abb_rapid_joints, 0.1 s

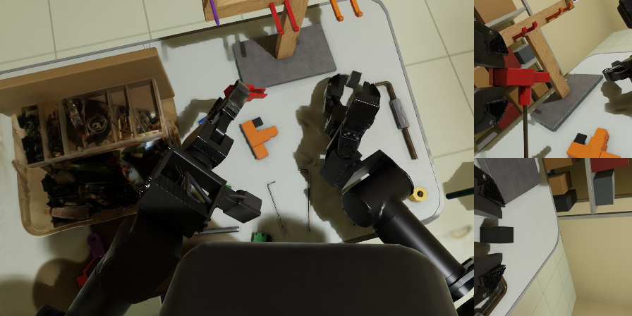R joints 12 -22 18 -105 -31 3 -54, 455 -330 0, 80 -50 -34, -53 -85 1, 46. L joints -1 29 -38 -136 -92 -4 -51, 412 -27 178, 75 -51 -42, -6 58 -81, 24. Camera 156 24 780, 23 -5 -97, -23 -97 0
T_ROB_R: MoveAbsJ [12.0,-21.8,18.5,-105.0,-30.6,2.9,-53.7], vmax, fine, tool0;
T_ROB_R: g_MoveTo 45.8;
T_ROB_L: MoveAbsJ [-1.3,29.2,-37.7,-136.2,-92.3,-4.4,-51.0], vmax, fine, tool0;
T_ROB_L: g_MoveTo 23.8;

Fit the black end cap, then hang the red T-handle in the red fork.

T_ROB_R: MoveAbsJ [11.4,-21.7,18.3,-104.1,-30.7,2.6,-53.2], vmax, fine, tool0;
T_ROB_R: g_MoveTo 46.0;
T_ROB_L: g_MoveTo 0.0;
